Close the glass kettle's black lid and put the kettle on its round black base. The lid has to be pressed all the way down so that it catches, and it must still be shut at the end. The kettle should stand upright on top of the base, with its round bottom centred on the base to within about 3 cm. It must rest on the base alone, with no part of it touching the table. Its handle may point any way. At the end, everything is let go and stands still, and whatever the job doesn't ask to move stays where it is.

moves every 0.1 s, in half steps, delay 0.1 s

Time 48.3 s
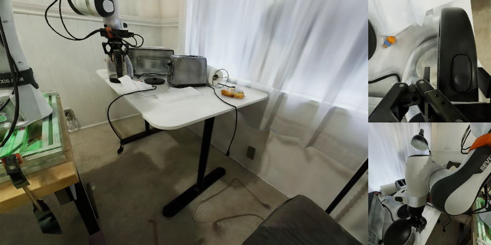C529 R402539492494599516406500465053e390406389

R502500499500500500460
R502500499500500500460
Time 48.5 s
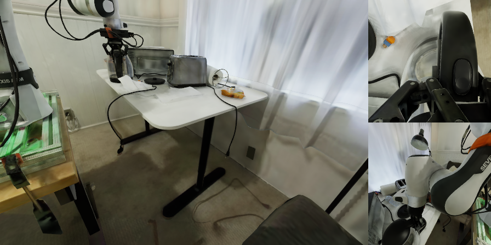C529 R402539492494599516406500465042e390406389

R502500499500500500460
R502500499500500500460
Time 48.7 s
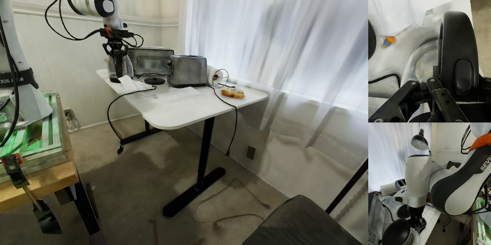C529 R402539492494599516406500465042e390406389

R502500499500500500460
hold
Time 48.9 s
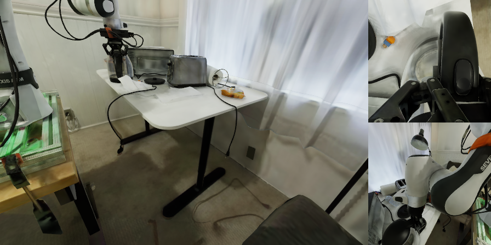C529 R402539492494599516406500465042e390406389

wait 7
R504478499
R504458499
R516426498
R527396499
R551376501
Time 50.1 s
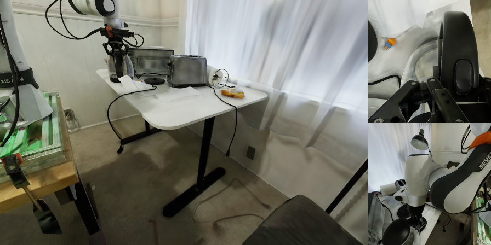C529 R403537490494599514406499466042e390405387

R570364507506498500490
R581378507506498500490
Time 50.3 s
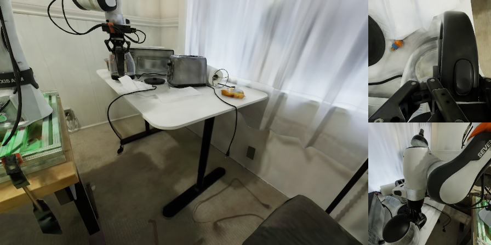C529 R408531490494599513406499467042e390404384

R587398507507496502490
R570422507507496502490
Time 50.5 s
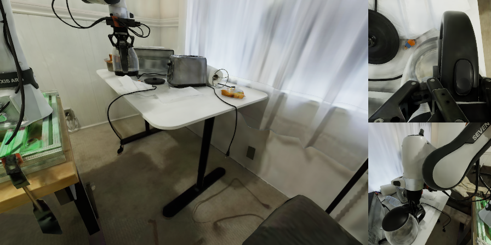C529 R416525490495599514406500467042e390403382

R569440509505496502490
R572450511505496502490
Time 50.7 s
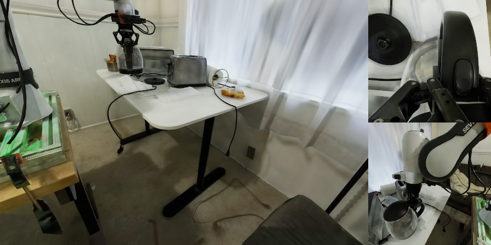C529 R422523489495599514405500467042e391403381

R562454514505496502490
R571460519506496504490
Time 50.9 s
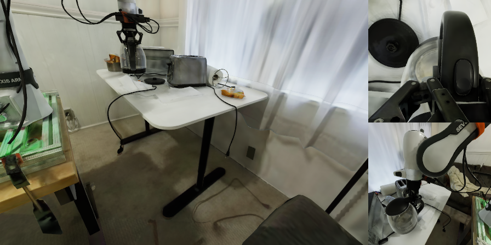C529 R428522488496599514405500468042e392403381

R578464521506494504490
R568466525506494504490
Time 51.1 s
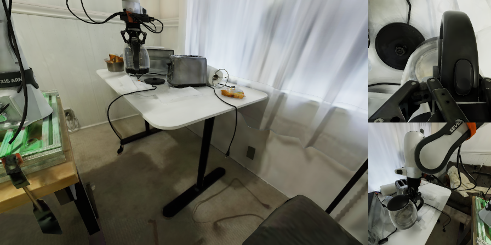C529 R434522488496599514405500467042e394404382

R574470524506496504490
R573474525506496504490
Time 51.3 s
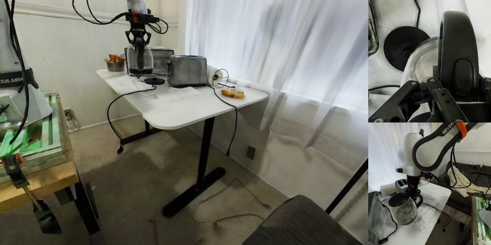C529 R440523488495599513405500467042e396405383

R566474525508496504490
R558476526508494504490
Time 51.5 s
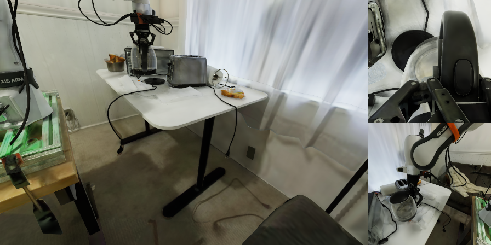C529 R446523488495599513405500468042e398406385

R548476528508494504490
R537474527506494504490
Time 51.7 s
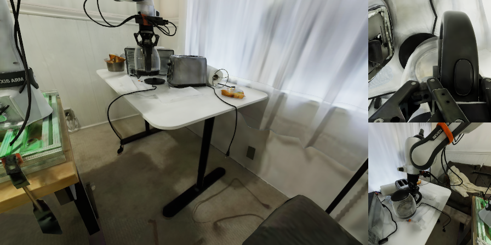C529 R450525488495599514405500467042e400407386

R529472528505496502490
R519468525505496502490
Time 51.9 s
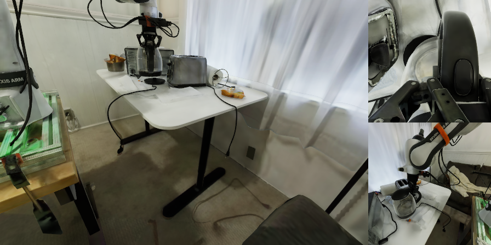C529 R453526488495599513406500467042e401408387

R513470525507496502490
R510472522507494502490
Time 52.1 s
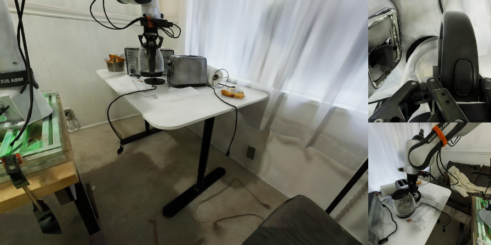C529 R454526488495599514405500468042e402409388

R510476522507494502490
R512478521507496502490
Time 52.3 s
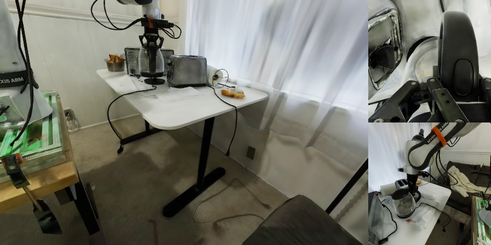C529 R455527488495599513406499467042e403409388

R512478523507496502490
R511474524507496502490
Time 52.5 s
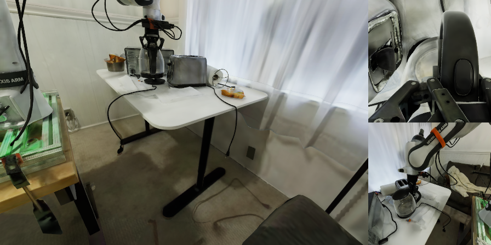C529 R455528488494599513406499467042e403410389

R509468524509496501490
R505464526509496501490
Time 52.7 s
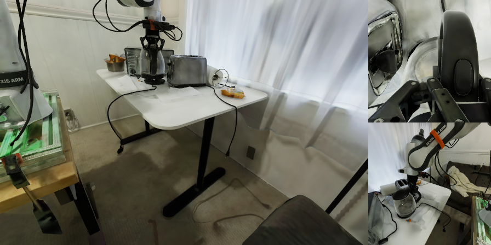C529 R456529488494599512406499467042e404410389

R502462525509496501490
R502462525509496501490
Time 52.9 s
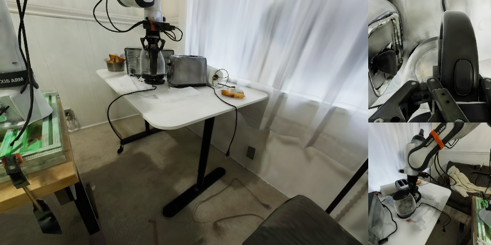C529 R456529488494599513406499467042e404410390

R502462525509496501490
R501466521506498500490
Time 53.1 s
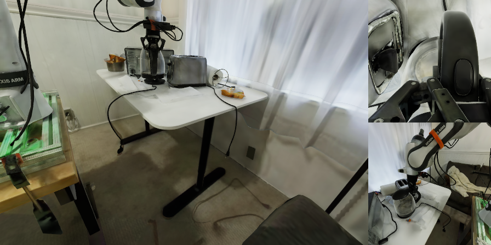C529 R457528490494599514406499466042e404410390

R498474511
R494484502
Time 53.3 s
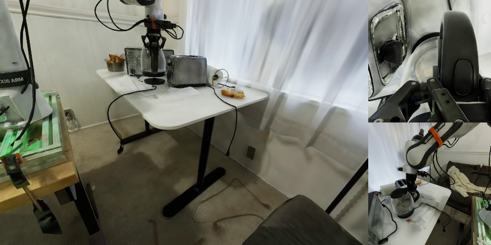C529 R457525492494598516406500466042e404410390

R492492494
R493496492
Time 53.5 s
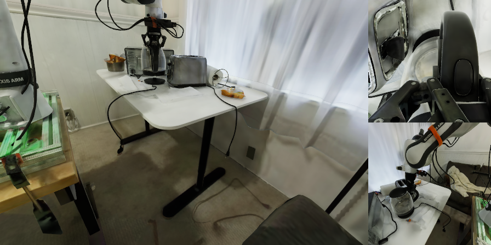C529 R457525492494598517406500466042e404410390

R495498491
R497500492
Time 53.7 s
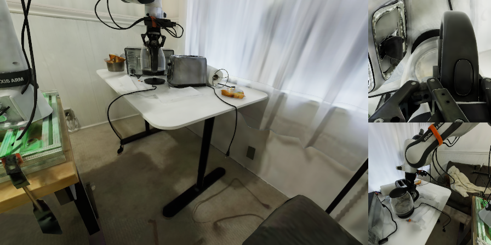C529 R457524492494599516406500466042e404410389

R498500494
R498502494
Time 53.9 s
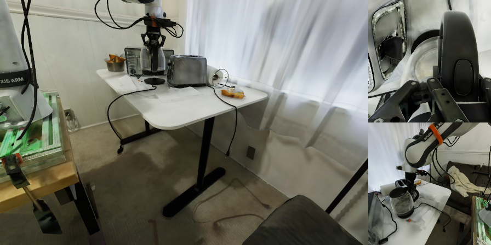C529 R457524491494599516406500466042e403410389

R498502494
R499502496
hold
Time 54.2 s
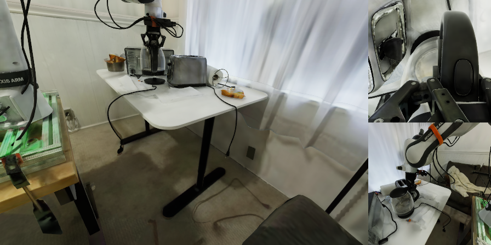C529 R456524491494599516406499466042e403410389

hold
hold
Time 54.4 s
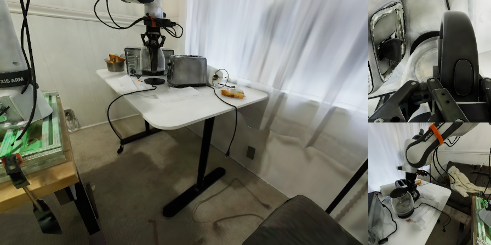C529 R456525491494599515406499466042e403410389

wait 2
R501518502
R500534500
R501540502
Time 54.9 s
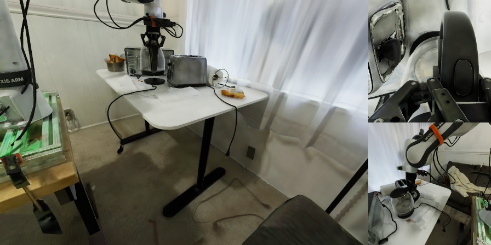C529 R456525490494599515406499466042e403410389

R503544503
R505544509
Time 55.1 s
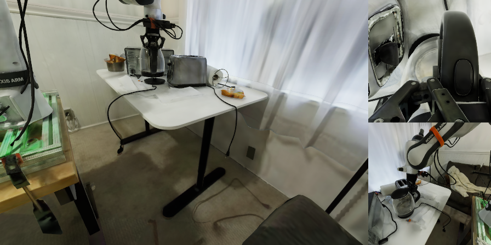C529 R456528489494599515406499466042e403410389

R507542513
R507538514
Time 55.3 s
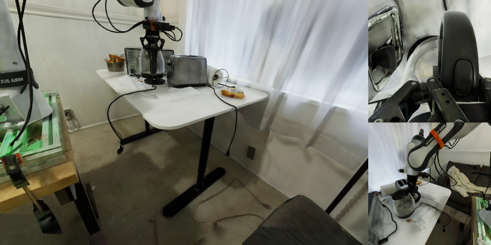C529 R456530489494599515406499466042e404410390

R507530514
R507528514
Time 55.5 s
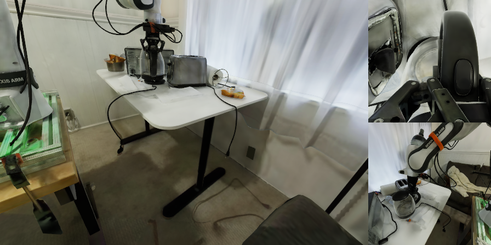C529 R456532489494599515406499466042e404411390

R505528513
R505530513
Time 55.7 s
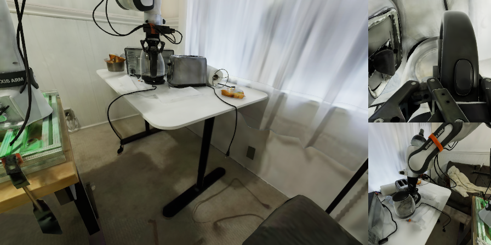C529 R456532489494599515406499466042e405411391

R505528513
R505524513
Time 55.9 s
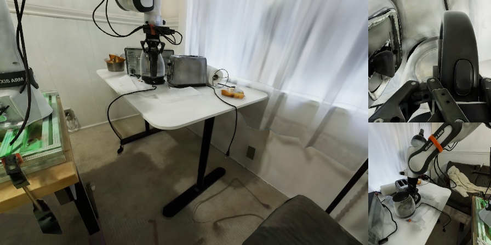C529 R456534489494599515406499467042e405411391

R505520513
R505516513
